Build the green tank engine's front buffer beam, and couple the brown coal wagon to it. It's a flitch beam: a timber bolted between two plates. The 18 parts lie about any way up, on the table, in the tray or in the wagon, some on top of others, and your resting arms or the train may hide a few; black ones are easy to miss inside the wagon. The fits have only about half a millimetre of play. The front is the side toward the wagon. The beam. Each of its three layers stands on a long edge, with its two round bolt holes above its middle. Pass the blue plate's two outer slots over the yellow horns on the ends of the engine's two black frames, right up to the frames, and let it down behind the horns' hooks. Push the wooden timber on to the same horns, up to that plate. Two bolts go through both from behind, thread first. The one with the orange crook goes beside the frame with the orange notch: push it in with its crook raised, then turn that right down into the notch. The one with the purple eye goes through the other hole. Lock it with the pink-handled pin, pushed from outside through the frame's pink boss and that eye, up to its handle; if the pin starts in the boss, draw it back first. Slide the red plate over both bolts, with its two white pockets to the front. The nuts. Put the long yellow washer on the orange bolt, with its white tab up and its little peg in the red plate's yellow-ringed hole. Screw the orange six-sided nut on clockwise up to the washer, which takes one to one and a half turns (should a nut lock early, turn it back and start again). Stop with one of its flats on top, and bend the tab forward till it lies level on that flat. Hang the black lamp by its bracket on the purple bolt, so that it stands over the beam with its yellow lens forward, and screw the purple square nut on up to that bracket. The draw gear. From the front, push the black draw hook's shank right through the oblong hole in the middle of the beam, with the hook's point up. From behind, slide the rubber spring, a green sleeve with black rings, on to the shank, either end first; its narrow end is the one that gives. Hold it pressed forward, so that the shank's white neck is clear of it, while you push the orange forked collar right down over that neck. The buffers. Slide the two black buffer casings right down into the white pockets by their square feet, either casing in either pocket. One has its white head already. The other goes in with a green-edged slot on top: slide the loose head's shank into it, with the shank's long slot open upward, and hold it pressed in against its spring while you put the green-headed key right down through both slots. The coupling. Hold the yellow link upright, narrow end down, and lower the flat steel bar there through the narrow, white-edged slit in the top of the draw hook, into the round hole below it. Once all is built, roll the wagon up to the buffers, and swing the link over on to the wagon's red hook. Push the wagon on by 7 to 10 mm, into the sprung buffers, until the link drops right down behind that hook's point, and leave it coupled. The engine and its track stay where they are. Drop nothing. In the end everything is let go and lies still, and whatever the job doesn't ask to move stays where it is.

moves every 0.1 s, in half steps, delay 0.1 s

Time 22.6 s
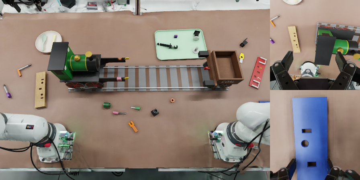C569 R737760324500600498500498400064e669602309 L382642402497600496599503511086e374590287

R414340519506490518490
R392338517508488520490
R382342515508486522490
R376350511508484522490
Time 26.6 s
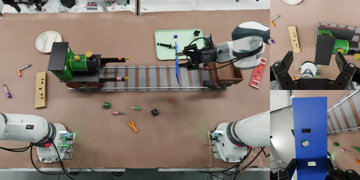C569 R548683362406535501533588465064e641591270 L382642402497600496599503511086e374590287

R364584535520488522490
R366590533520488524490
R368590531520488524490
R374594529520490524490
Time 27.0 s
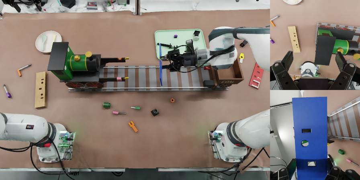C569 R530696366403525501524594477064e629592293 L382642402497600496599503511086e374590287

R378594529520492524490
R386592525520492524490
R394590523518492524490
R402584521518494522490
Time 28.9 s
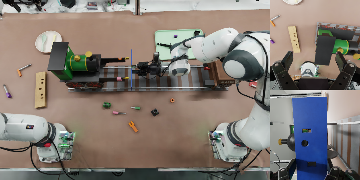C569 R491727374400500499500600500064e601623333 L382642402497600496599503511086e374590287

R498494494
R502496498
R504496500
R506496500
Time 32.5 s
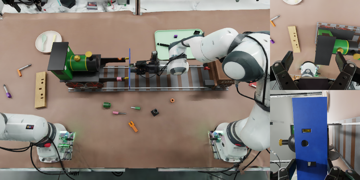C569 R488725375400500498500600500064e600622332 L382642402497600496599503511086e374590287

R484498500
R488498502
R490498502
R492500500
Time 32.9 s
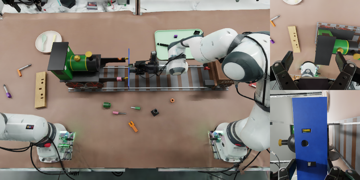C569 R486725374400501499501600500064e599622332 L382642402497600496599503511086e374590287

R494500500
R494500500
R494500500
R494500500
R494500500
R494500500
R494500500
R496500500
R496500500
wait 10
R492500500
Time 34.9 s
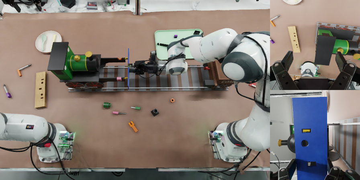C569 R486725374400501499501600500064e599622332 L382642402497600496599503511086e374590287

R488500500
R490500500
R488500500
R486500500
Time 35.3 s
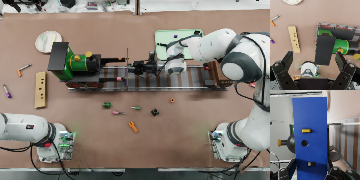C569 R484725374400500498500600500064e599623332 L382642402497600496599503511086e374590287

R488500500
R488500500
R486500500
R488500500
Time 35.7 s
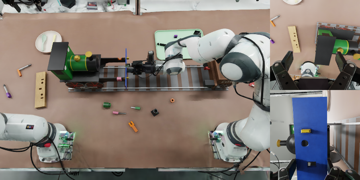C569 R482725374400500498500600500064e598624332 L382642402497600496599503511086e374590287

R486500500
R484500500
R484500500
R478500500
R472500500
R470500500
R500500500
hold
R502500500
hold
R500506500
R500512500
R500514500
R498520500
R498526500
R498528500
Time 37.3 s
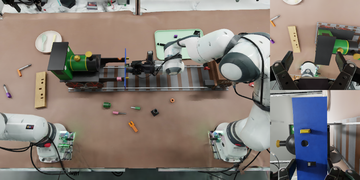C569 R481725374400500498500600500064e598625333 L382642402497600496599503511086e374590287

R498526500
R498522500
R498518500
R498518500
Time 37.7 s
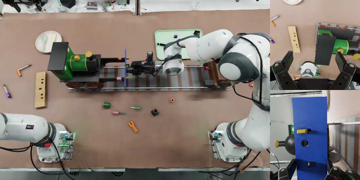C569 R481726374400500498500600499064e597625333 L382642402497600496599503511086e374590287

R498518500
R498518500
R498518500
R498518500
R500508500
R502500500500500500490
R502500500500500500522
R502500500500500500522
R502500500500500500522
R502502500500500500518
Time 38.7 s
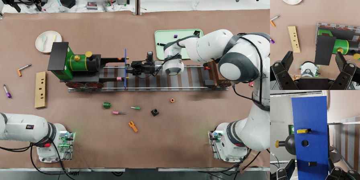C569 R481726374400500498500600499068e597625333 L382642402497600496599503511086e374590287

R508506502500500498506
R510510502
R510510502
R512510502
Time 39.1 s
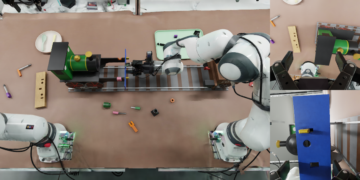C569 R480725374400499498499600498086e597625333 L382642402497600496599503511086e374590287

R512510500
R512510500
R512510500
R512510500
R534510500 L482540486492500498500
R558510503 L464578472484498496500
R578504493502498494485 L446614460476498496500
R592492479504494492485 L436634453474496494500
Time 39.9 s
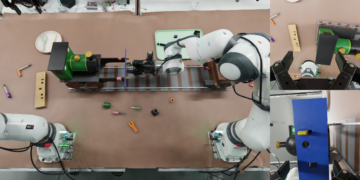C569 R482726375400500498500600498086e598625333 L379647400497600492599504511086e374591287

R586464451506486476485 L436640453474496492500
R577438425510480464500 L440638451476498490500
R575418415514480452500 L444636451476498490500
R577406413516482446500 L446632452476498490500
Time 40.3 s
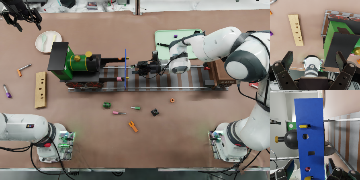C569 R490727373400506494506600499070e601621331 L370664394498598479599505513086e373591289

R585408421520488448500 L448632452476496490500
R591416431520492452500 L448632454476496490500
R597428443522496458500 L448632454476496490500
R598438453522500462500 L446632456476496490500
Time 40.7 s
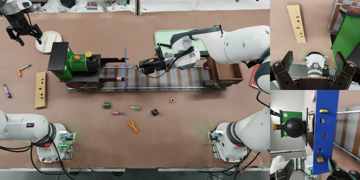C569 R498712363406533488532594510070e611602312 L360686385502593464599503514086e371592295

R594444465522504466500 L446632456476496490500
R590446471520504470500 L444632455474496492500
R584446475520506474500 L444632455474496492500
R582446479520506476500 L442632455474496492500
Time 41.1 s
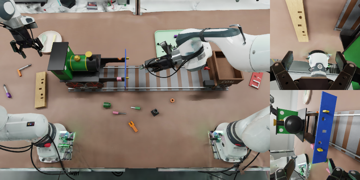C569 R509704361413548494547587518070e620594297 L351706378506588452599502515086e369595305

R578448483520508480500 L440632455474498494500
R576448485520508482500 L438632455474498494500
R574448487520508484500 L436632455474498494500
R574448487520508484500 L434632457474498496500
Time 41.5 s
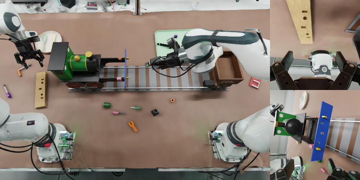C569 R517696361417556503555580523070e628590286 L343725371510580441598501518086e365601318

R558462487516506488500 L436624459476500496500
R542478484510502492500 L440616461478500498500
R530492482506500494500 L458594462486502498500
R524502486504498494500 L474576460492504500500
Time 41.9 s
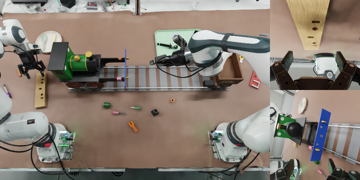C569 R522690361419558509558577526070e634590278 L336744363513572432598501520086e361611330

R520506488504498494500 L484542474
R518504490 L490516484
R518502490 L490498490
R518502492 L490494492
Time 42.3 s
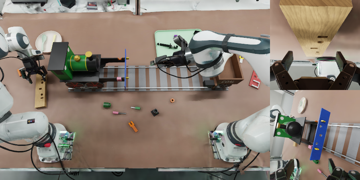C569 R523690360419559509559577526070e634590278 L335752360514570429598501520086e360615335

R518502492 L492494492
R518502492 L492494492
R518502492 L492494492
R518502490 L492494492
R516500490 L494494492
R512496492 L496492492
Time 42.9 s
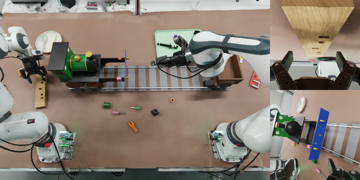C569 R524691360420560509560575527070e634590277 L334752360512570429598501518086e360615335

R508494492 L498494492
R508494494 L500494494
R506496494 L500496496
R506496494
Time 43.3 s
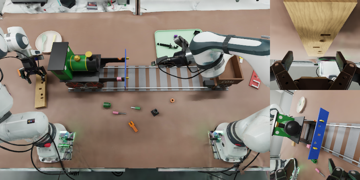C569 R524691360420560509560575528070e635590277 L334752359512570430598501518086e360615334

R506496494
R506496494
R506496494
R506496494
R506496494
R504496494
R504498496
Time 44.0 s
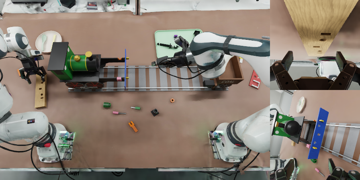C569 R525690360421560510560575528070e635590276 L334751359512570430598501518086e360614333

hold
hold
hold
R498502502
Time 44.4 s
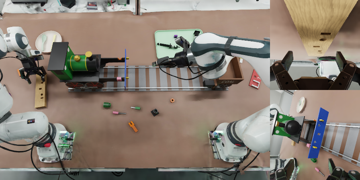C569 R525690359421560510560575528070e636590275 L334751359512570430598501518086e360614333

R498502502
R498502502 L506516488
R498502502 L510532476
R498502502 L514542466
R498502502 L516546462
R498502502 L514542466
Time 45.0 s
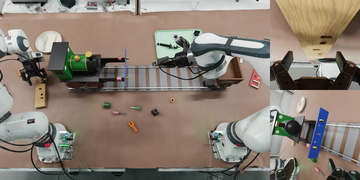C569 R525690359421560510560575528070e636590275 L335755356512571430598501518086e360614333

R498502502 L512538472
R498502502 L508528484
R498502502 L504520494
R498502502 L502514500
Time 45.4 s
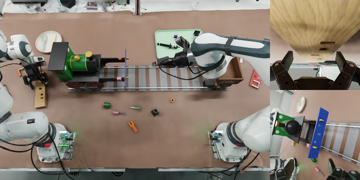C569 R525690359421560510560575528070e636590275 L336759351512571430598501517086e360614333

R498502502 L502512504
R498502502 L502512504
R496502502 L502512504
R498502502 L502512504
R498502502 L502510504
R498502504 L502510504
R498502504 L502506506
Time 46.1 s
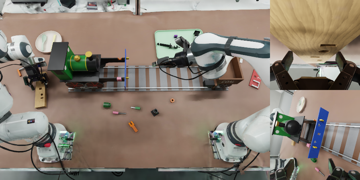C569 R525690359421560510560575528070e636590275 L336760350512570430598501517086e360615334

R498502504 L500504508
R498502504 L500502508
R498502504 L500500508
R498502504 L500500508
R498502504 L500500508
R498500504 L500500508
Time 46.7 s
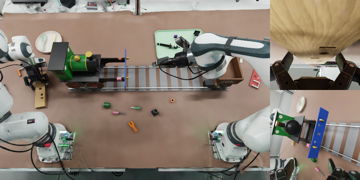C569 R525690359421560510560575528070e636590275 L336760350512570430599501517086e360615334

R498500504 L500500508
R498498504 L500500508
R498496504 L500500508
R496496504 L500502506
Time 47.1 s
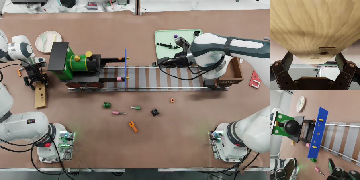C569 R525691359421560510560575528070e636590275 L336760350512570430599501517086e360615334

R498496504 L502502504
R498496504
R498496504
R498496504 L504498500
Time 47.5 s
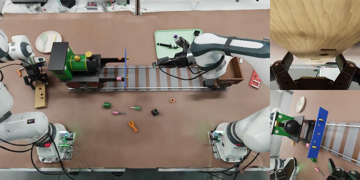C569 R525691359421560510560575528070e636590275 L336761351511571430599501517086e360615335

R498496504 L504498500
R498498504 L504498498
L504496498
L504496498
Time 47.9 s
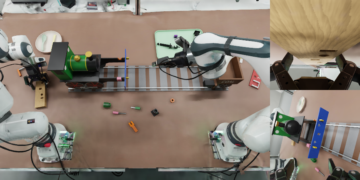C569 R525690359421560510560575528070e636590275 L336761351511571430598501517086e360616335

L504496498
L504496498
L504496498498500498460
L504496498498500498460
L502498498500500498460
L502498500500498498460
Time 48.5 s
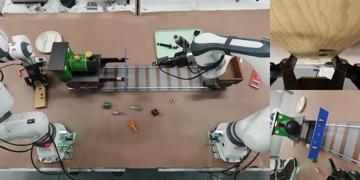C569 R525690359421560510560575528070e636590276 L336761351511570430598501517067e360616335

L500498500500498498460
L500498500500498498460
L500498500500498498460
hold
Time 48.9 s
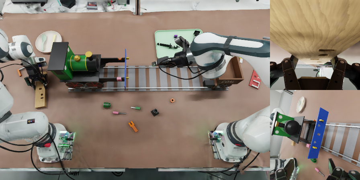C569 R525690359421560510560575528070e636590276 L336761351511570430598501517065e360616335

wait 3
L500470500
L500444498
L504416498502502498490
L506394496504506498490
L516370490510518496490
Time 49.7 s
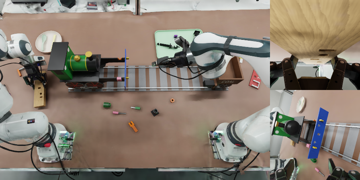C569 R525690359421560510560575528070e636590276 L336757351512569429598501518065e360615334

L524356482514530494490
L534348470518540492490
L542346460520544492490
L544348454520548492490
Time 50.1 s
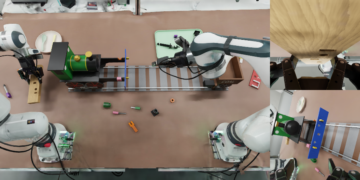C569 R525690359421560510560575528070e636590276 L338740354510571431599497511065e363605323

L544352452520550492490
L546358454520554492490
L546364456520556494490
L548368460518558494490
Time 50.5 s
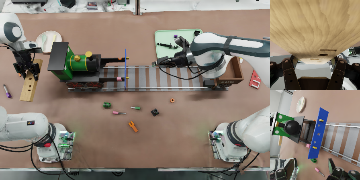C569 R525690359421560510560575528070e636590276 L345719351500577436599491490065e368594302

L548372462518558496490
L550374466516562496490
L552378468516564498490
L556382471514566498490
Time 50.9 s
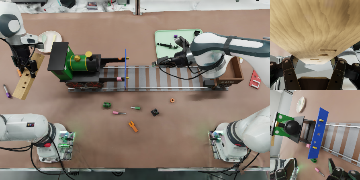C569 R525690359421560510560575528070e636590276 L356697348487582444592488462065e372590279

L558386475514568500490
L562390479512570502490
L566392483512572502490
L570392491510576504490
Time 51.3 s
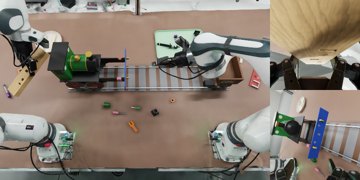C569 R525690359421560510560575528070e636590276 L366682345476584452578487439065e373591265

L574392497508578506490
L582398503504580510490
L590404507502582512490
L598416513498584514490
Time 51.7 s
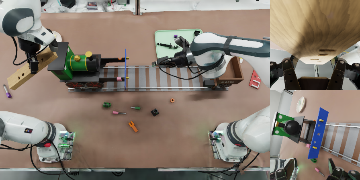C569 R525690359421560510560575528070e636590276 L381666343459585467547489412065e371593256

L604424517496586516490
L608436523492586520490
L616446529490586524490
L624464535486584528490
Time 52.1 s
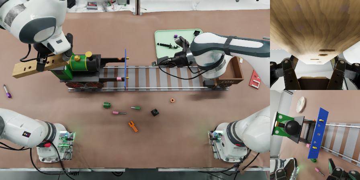C569 R525690359421560510560575528070e636590276 L398656342445582486508489401065e371593256

L630478541482584532490
L632492545480580534490
L636502547478578538490
L636514549478574540490
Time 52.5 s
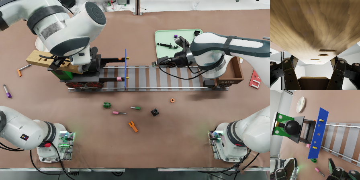C569 R525690359421560510560575528070e636590276 L416654344432573505470479407065e377591265

L636524549478572540490
L634534547476566542490
L632542547476562542490
L630550547476558544490
